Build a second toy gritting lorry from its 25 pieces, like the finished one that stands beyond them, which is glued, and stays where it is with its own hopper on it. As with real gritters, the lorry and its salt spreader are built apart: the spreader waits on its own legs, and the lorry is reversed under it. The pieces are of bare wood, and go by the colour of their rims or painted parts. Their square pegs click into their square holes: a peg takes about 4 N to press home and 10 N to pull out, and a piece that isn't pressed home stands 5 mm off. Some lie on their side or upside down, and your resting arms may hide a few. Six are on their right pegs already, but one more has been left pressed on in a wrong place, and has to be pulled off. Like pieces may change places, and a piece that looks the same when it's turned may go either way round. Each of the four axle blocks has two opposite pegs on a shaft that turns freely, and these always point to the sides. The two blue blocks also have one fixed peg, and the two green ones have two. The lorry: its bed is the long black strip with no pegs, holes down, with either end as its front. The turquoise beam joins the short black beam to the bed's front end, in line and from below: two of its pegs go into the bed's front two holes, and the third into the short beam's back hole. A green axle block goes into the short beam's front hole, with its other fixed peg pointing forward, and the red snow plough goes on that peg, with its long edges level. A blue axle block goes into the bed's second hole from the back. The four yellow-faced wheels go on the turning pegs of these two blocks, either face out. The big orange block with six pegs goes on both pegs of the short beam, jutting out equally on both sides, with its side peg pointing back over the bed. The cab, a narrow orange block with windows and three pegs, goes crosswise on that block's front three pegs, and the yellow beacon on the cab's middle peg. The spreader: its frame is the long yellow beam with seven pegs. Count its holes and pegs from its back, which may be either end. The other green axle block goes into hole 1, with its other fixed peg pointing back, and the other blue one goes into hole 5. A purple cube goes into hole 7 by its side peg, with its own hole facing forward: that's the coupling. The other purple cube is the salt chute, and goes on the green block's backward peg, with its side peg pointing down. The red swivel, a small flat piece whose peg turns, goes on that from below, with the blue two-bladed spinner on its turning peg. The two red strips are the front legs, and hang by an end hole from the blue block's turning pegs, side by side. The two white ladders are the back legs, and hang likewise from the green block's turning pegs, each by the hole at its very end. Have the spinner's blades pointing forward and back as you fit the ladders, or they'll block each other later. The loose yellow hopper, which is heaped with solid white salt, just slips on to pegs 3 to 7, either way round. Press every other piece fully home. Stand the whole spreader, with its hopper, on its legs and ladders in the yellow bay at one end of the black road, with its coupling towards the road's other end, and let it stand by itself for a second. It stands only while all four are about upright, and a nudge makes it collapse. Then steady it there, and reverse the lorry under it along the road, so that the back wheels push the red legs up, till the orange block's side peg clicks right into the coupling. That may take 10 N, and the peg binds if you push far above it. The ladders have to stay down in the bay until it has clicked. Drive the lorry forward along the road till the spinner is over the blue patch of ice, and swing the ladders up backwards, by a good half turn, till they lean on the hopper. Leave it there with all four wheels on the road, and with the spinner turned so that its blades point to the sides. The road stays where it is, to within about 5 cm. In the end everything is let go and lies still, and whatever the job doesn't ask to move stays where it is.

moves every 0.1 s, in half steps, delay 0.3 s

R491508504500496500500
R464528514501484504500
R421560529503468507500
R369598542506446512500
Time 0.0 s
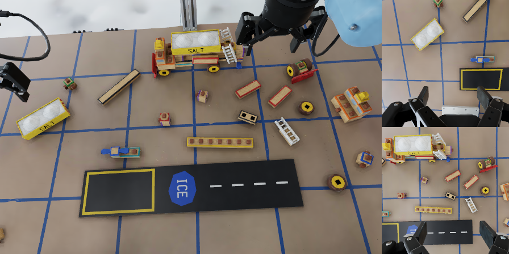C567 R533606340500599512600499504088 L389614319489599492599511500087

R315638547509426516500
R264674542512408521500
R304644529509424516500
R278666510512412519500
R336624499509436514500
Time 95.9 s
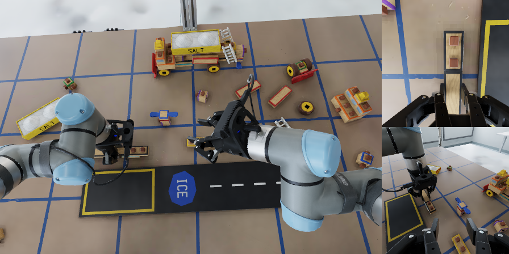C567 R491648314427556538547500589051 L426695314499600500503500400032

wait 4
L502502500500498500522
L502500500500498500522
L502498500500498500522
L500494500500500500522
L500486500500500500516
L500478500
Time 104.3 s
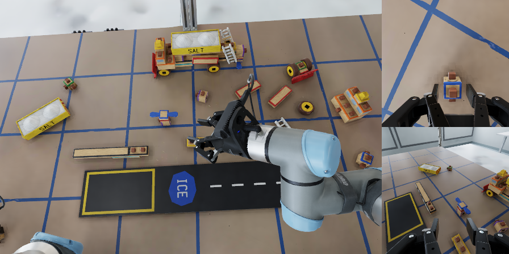C567 R491648314427556538547500589051 L337695248500600500586500551053

L498508500
L498506500500498500460
L500504502500498500460
L500502502500498500460
hold
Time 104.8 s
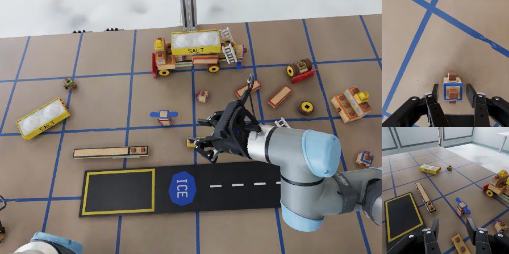C567 R491648314427556538547500589051 L337696248500600500586500551053

L500500502500500502462
L498500500500500502468
L498500500500500502468
L498500500500500500468
hold
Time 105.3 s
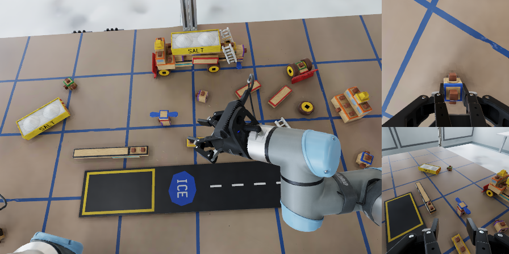C567 R491648314427556538547500589051 L337697248500600500585500552032

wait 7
L500498500
L500496500
L500490500
L500484500
L498476500
L498468500
L498464500
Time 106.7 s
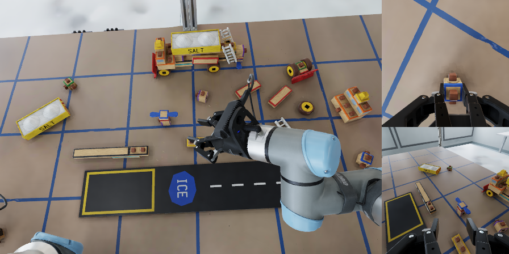C567 R491648314427556538547500589051 L337696248500600500585500552032

L498462500
L498464500
L498466500
L498472500
L498478500
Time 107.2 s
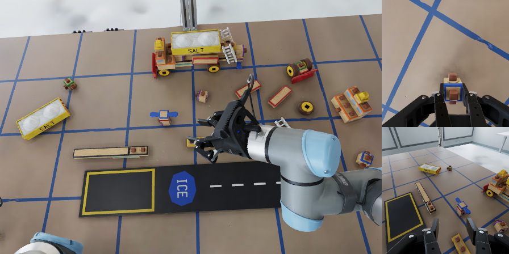C567 R491648314427556538547500589051 L337692248500600500585500552032

L498486500
L498490500
L498494500
L498496500
hold
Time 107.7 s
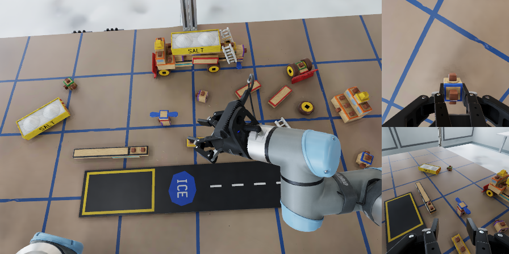C567 R491648314427556538547500589051 L337689248500600500585500552032

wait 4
L502500509500502500490
L507498530503508503490
L516496563509518504490
L531492604515530506490
L552486646521542507490
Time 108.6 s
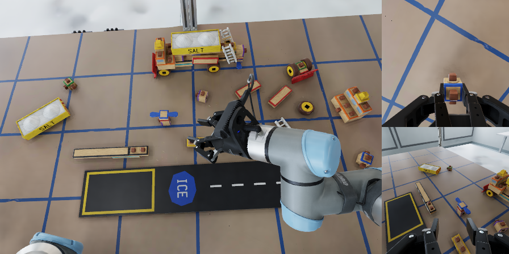C567 R491648314427556538547500589051 L337688248500600500585500552032

L580480685527556508490
L616472718533566508490
L601476675527554506490
L637470690532562505490
L678464697536568502490
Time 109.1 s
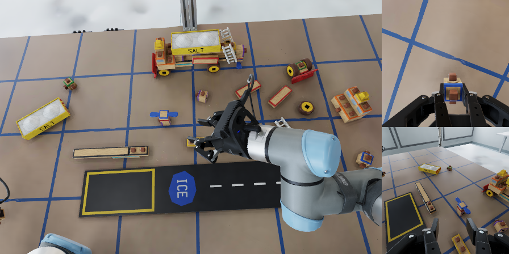C567 R491648314427556538547500589051 L342686265497600509593499537032

L653470657529556500490
L699462667533566497490
L745454664536574494490
L706462628530562495490
L755454623535570492490
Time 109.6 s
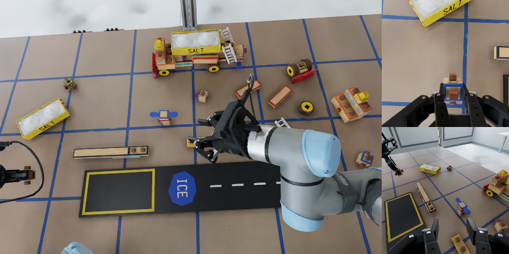C567 R491648314427556538547500589051 L363682294501597526600498505032

L692464584524552493490
L741456576529562490490
L785446562532570487490
L738456543525558489490
L774448524528566486490
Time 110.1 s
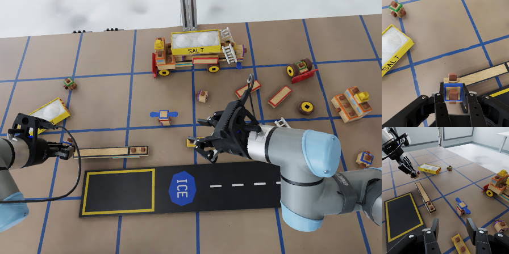C567 R491648314427556538547500589051 L396675313514591539596497471032

L703462510519548490490
L732456492520554486490
L749452471520558484490
L701460473517548488490
L707458458518550486490
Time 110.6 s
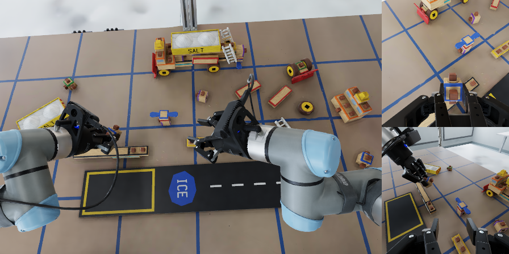C567 R491648314427556538547500589051 L430669320531584544583498444032

L693460448516546485490
L677462445513544487490
L641470451511534488490
L597480463506524493490
L557490476503514495490
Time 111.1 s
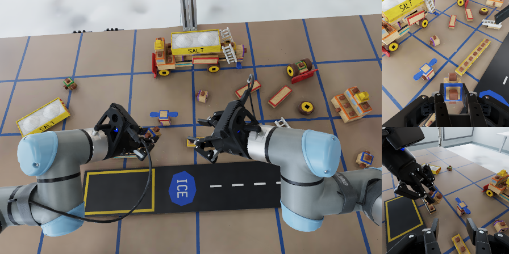C567 R491648314427556538547500589051 L464662316550577540564499423032

L530496486502508499490
L516498493
L509500498
L504500499
hold
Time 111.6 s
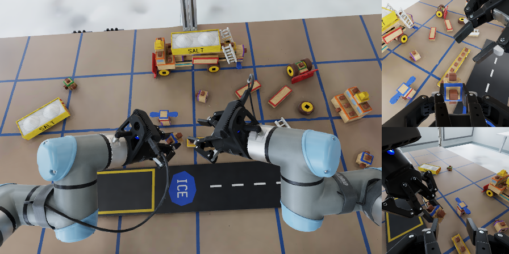C567 R491648314427556538547500589051 L478659310557573537554500416032

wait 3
R506506510499502498500
R528520539496506491500
R562544580490514481500
R604572625485522468500
R654598659477528456500
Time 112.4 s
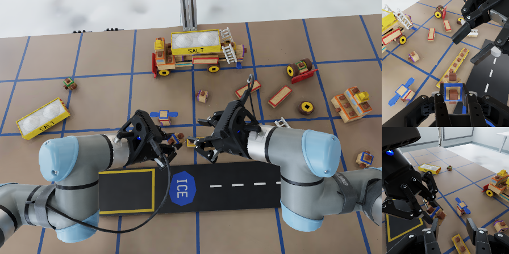C567 R492648314427557538547500588051 L479659310558573536553500415032

R634584632482524463500
R671600640475524455500
R708612641469526448500
R674590610473520457500
R713602609467520449500
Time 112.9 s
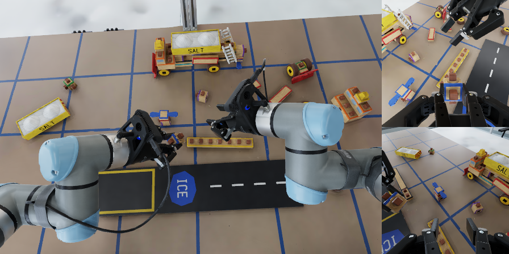C567 R507658331441570540556499583051 L479659310558573536553500415032

R743604595459518445500
R701582571467514455500
R727584559459512454500
R739580541456510453500
R753576526451508454500
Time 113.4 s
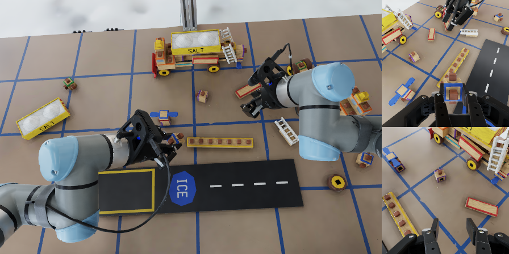C567 R532672348463586535564496577051 L479659310558573536553500415032

R700556516461506464500
R684546504462504469500
R657534495467502474500
R625526494472500479500
R588516494481500485500
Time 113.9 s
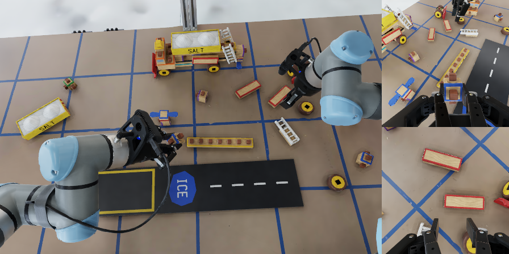C567 R568684355488598515567497574051 L479659310558573536553500415032

R552510496488500491500
R527504498493500496500
R515502499
R508502500
R504502501
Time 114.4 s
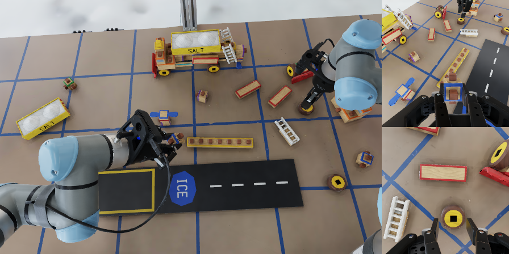C567 R587688355499600501568500574051 L479659310558573536553500415032

hold
hold
hold
hold
hold
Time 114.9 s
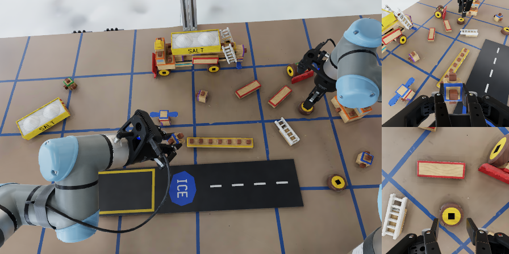C567 R589689355500600499568501574051 L479659310558573536553500415032

R500502500
R500504500
R500510498502500500525
R500518498502502500525
R499524498500502500525
R499528498500502500525
R499528498500502500514
R499522498
R499520498
